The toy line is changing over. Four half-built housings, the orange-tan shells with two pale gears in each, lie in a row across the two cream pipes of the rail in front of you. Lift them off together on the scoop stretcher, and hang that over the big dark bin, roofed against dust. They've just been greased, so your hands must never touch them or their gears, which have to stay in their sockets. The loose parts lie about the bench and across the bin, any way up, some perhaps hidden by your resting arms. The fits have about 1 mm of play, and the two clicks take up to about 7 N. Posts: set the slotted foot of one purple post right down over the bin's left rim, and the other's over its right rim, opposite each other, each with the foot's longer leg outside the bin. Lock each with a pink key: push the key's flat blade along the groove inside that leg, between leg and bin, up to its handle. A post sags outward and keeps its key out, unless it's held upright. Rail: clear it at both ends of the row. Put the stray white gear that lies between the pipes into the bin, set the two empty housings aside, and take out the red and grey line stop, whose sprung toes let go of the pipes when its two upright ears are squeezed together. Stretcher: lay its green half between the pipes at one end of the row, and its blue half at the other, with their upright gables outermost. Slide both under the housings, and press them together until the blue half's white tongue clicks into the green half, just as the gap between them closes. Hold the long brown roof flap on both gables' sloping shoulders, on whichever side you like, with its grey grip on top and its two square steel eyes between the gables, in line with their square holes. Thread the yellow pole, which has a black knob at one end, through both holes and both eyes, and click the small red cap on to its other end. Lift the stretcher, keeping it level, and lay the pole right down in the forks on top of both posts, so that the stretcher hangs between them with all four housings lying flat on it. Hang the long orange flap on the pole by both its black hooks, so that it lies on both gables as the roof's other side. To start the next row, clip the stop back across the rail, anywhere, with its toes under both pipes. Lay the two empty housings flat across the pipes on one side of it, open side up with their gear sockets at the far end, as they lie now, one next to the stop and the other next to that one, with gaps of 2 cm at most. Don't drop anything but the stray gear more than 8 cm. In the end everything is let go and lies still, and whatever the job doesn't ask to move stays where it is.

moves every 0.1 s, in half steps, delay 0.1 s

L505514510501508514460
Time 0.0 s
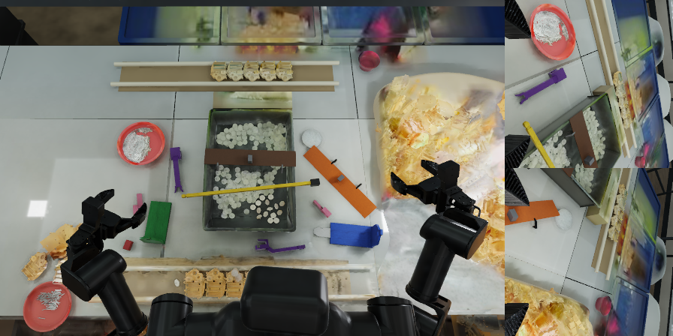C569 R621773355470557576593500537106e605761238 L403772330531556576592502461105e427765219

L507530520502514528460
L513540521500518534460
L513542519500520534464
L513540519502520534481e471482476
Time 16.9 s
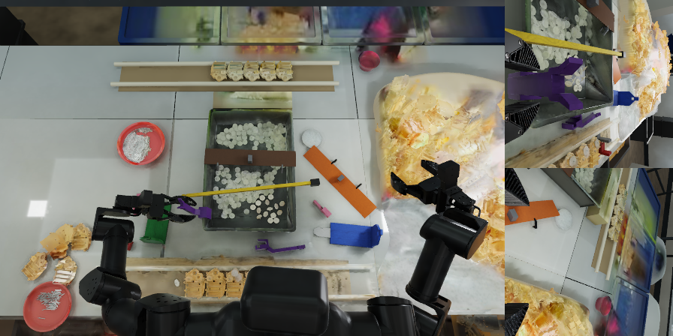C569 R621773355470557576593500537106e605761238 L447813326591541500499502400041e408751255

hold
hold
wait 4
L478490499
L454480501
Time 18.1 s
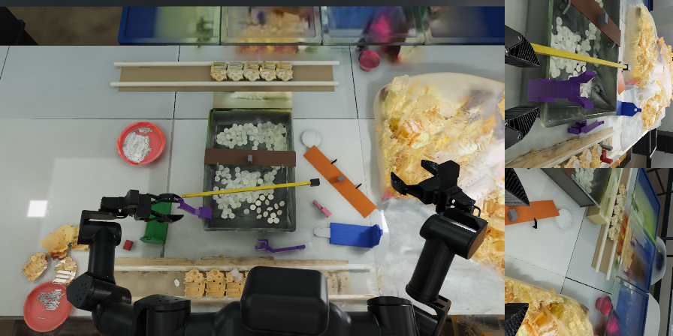C569 R621773355470557576593500537106e605761238 L435810327589545509510499401047e402746250

L468518492493468512500
L467520490491468513500
L468518492491468515500
L468518492491468515500
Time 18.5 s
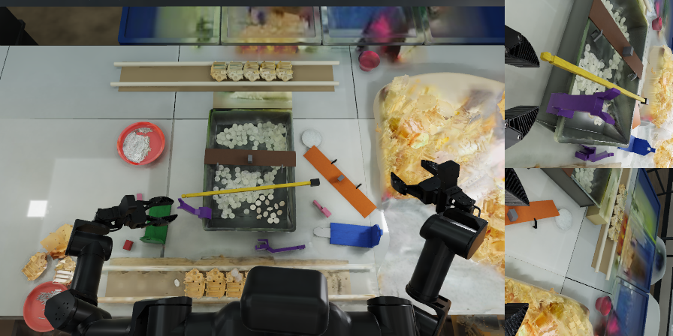C569 R621773355470557576593500537106e605761238 L427814328579554528535497407047e393739238

L470518492491468513500
L470518492491468513500
L468518492493468512500
L468518492493468512500
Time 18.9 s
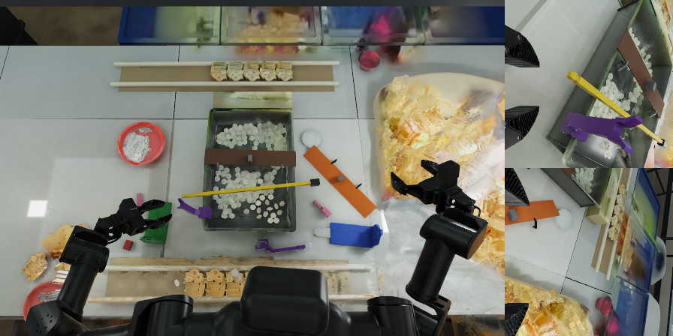C569 R621773355470557576593500537106e605761238 L420817328564563543558496419047e388730230

L468520492491466513500
L468516494491468513500
L470516496493468512500
L468516496493466512500
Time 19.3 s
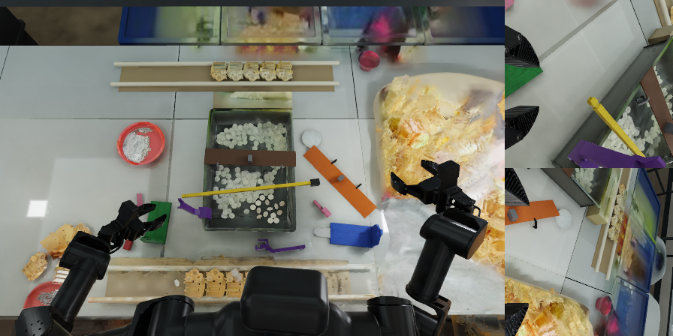C569 R621773355470557576593500537106e605761238 L412821328546571553577498436047e385724225

L470516496493466512500
L468514498493468512500
L470514500493468510500
L468514500493466510500
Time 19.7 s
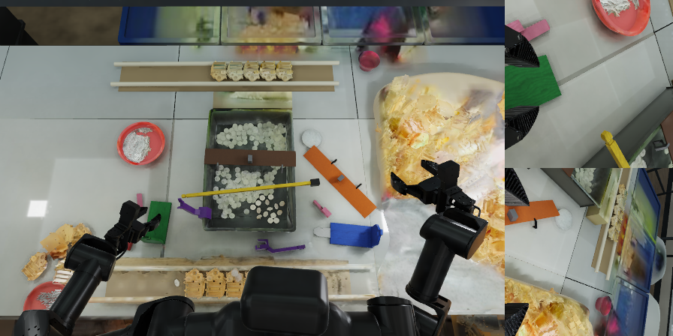C569 R621773355470557576593500537106e605761238 L404825327524578558590504457047e385723223

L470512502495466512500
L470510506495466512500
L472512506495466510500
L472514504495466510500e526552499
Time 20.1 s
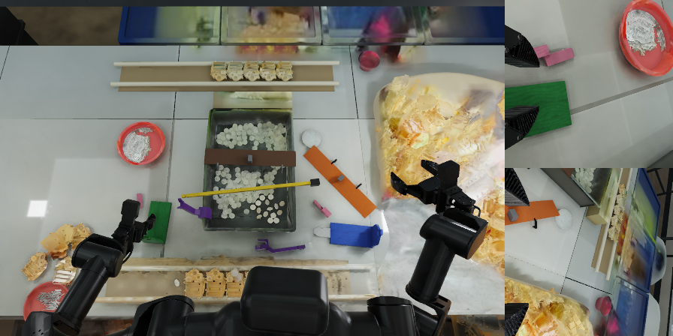C569 R621773355470557576593500537106e605761238 L396828326501582557598511481047e387727222

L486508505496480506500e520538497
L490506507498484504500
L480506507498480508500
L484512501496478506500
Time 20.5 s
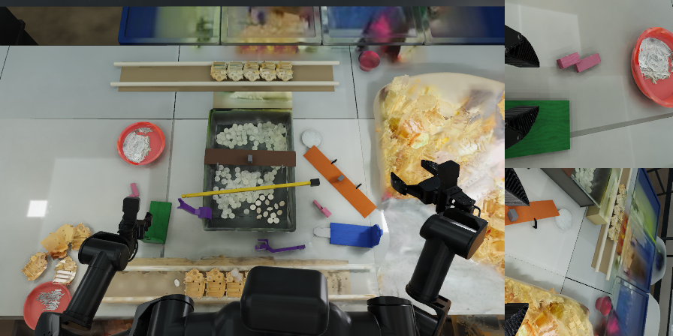C569 R621773355470557576593500537106e605761238 L392830327487584553598517497047e390734223

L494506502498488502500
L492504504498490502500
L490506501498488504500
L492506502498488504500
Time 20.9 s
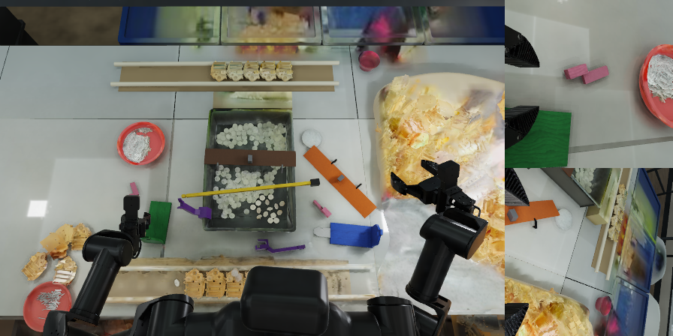C569 R621773355470557576593500537106e605761238 L389832327478584550598521507047e393739224

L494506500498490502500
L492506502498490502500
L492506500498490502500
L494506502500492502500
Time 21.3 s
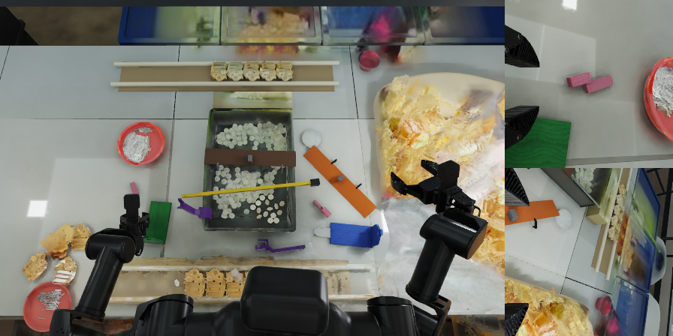C569 R621773355470557576593500537106e605761238 L387833326472584546596524514047e395742225

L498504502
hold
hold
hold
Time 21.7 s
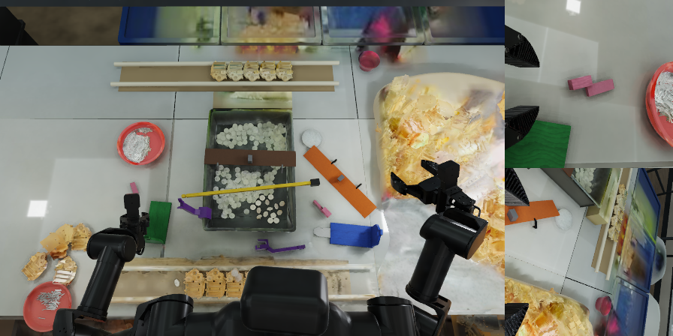C569 R621773355470557576593500537106e605761238 L386833326471584546596524516047e396744226

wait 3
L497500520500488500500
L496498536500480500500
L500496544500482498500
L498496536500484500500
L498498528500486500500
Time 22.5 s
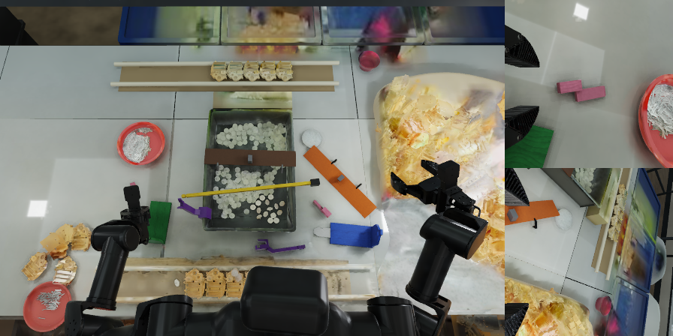C569 R621773355470557576593500537106e605761238 L385833332465584541593525528047e400748232

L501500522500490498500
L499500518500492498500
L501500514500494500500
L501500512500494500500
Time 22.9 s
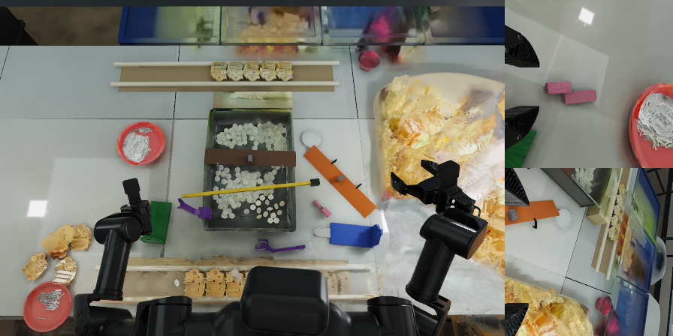C569 R621773355470557576593500537106e605761238 L385833337462584539590525535047e404751237

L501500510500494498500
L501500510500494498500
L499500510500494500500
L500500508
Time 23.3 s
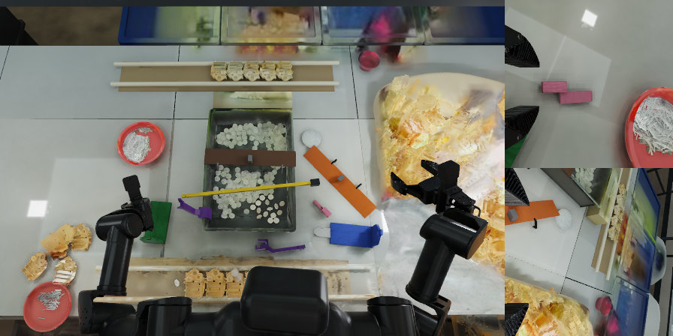C569 R621773355470557576593500537106e605761238 L384833339461584537589524539047e405753240

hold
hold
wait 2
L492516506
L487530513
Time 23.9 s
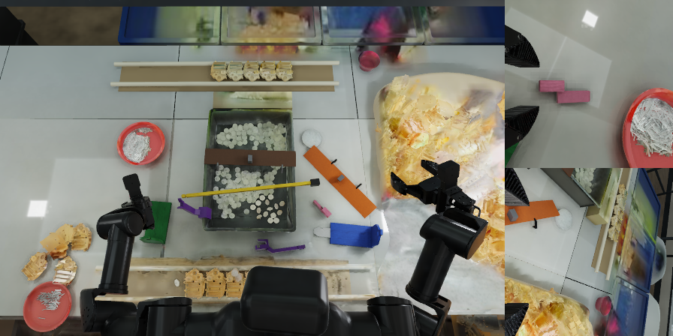C569 R621773355470557576593500537106e605761238 L384834340460584537589525539047e406753241

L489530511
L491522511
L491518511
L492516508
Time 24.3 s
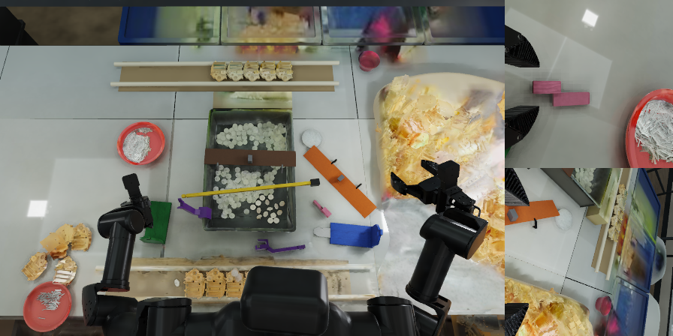C569 R621773355470557576593500537106e605761238 L382839342460584537589525539047e407753244

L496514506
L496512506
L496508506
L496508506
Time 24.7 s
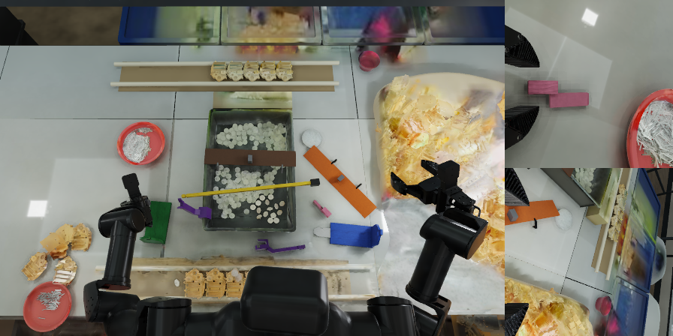C569 R621773355470557576593500537106e605761238 L380842343460584537588525539047e408754246

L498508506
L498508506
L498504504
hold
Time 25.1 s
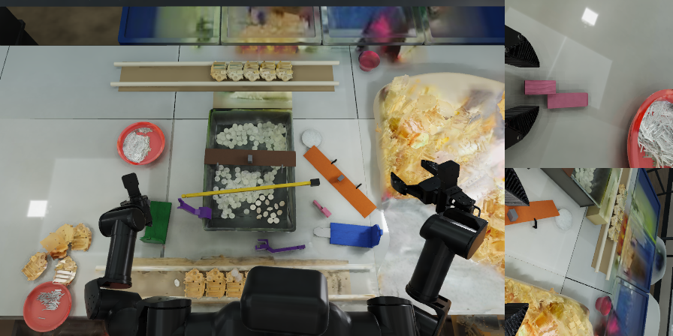C569 R621773355470557576593500537106e605761238 L380843344460584537588525539047e408754247

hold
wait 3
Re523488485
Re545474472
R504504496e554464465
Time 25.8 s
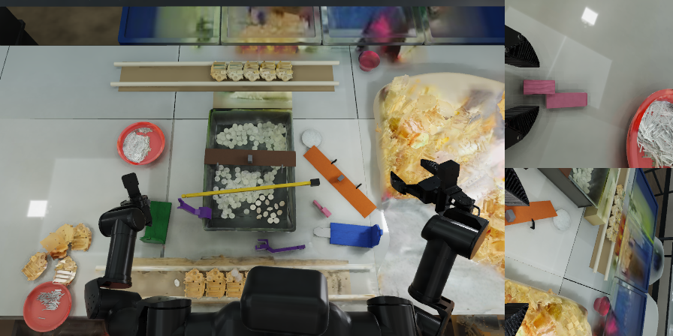C569 R621772355469556577593500537106e607760236 L380843344460584537589525539047e408754248

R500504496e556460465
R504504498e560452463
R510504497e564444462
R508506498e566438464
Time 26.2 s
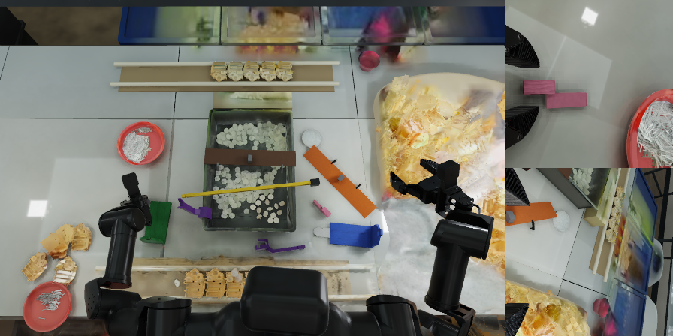C569 R621772355469556577593500538106e616754231 L380843344460584537589525539047e408754248

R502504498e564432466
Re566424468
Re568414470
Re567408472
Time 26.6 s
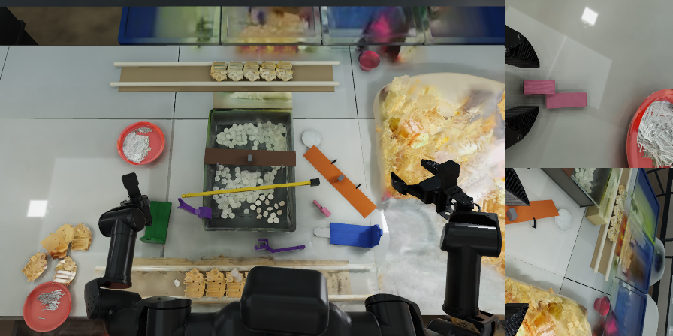C569 R621772355469557576593499538106e625745226 L380843344460584537589525539047e408754248

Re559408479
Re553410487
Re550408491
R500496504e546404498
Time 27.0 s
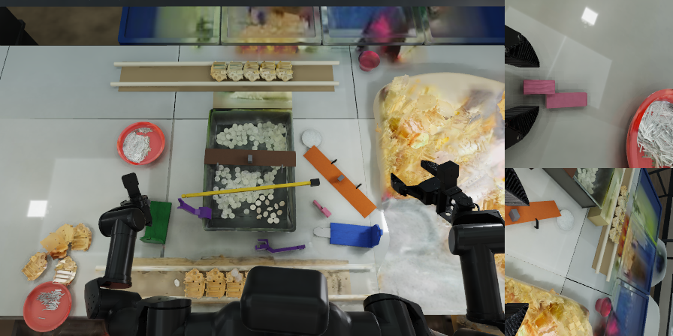C569 R621773354469557576592499538106e633732223 L380843344460584537589525539047e408754248

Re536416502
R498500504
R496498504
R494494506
